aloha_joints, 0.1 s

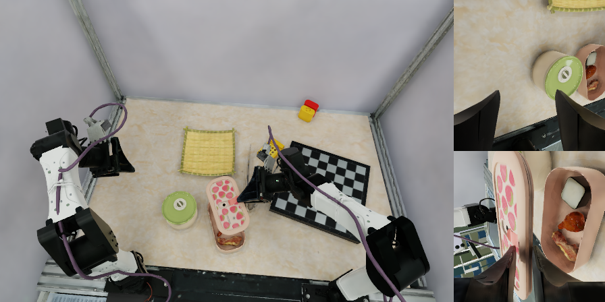R joints 31 92 58 -12 -46 41, 245 4 153, 4 87 -49, 19 -49 -85, 16. L joints 32 89 84 -72 38 20, 287 378 199, 47 -42 -78, 1 -88 48, 61. Camera -81 45 943, 53 2 -85, 8 -100 2
[0.564, 1.556, 1.465, -1.256, 0.656, 0.355, 0.70, 0.539, 1.601, 1.017, -0.211, -0.799, 0.708, 0.19]

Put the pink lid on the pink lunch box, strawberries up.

[0.564, 1.556, 1.466, -1.256, 0.656, 0.355, 0.69, 0.624, 1.529, 0.917, -0.210, -0.606, 0.712, 0.00]
